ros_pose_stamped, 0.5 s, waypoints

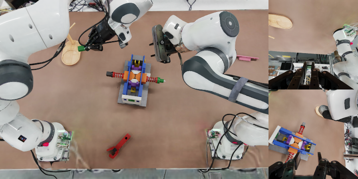R 326 -64 426, 34 46 -82, 88 16 45, 43. L 353 239 415, -16 76 -63, -98 -20 1, 12. Camera -86 22 1039, 34 0 -94, -1 -100 0
right_pose: {position: {x: 0.3264, y: -0.0640, z: 0.4264}, orientation: {x: -0.573, y: -0.763, z: -0.299, w: 0.002}}
right_gripper: {position: 0.0427}
left_pose: {position: {x: 0.3527, y: 0.2389, z: 0.4148}, orientation: {x: -0.698, y: 0.571, z: 0.338, w: 0.269}}
left_gripper: {position: 0.0115}

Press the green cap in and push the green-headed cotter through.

right_pose: {position: {x: 0.3264, y: -0.0638, z: 0.4264}, orientation: {x: -0.573, y: -0.763, z: -0.299, w: 0.001}}
right_gripper: {position: 0.0432}
left_pose: {position: {x: 0.3569, y: 0.2360, z: 0.4115}, orientation: {x: -0.697, y: 0.569, z: 0.338, w: 0.276}}
left_gripper: {position: 0.0003}
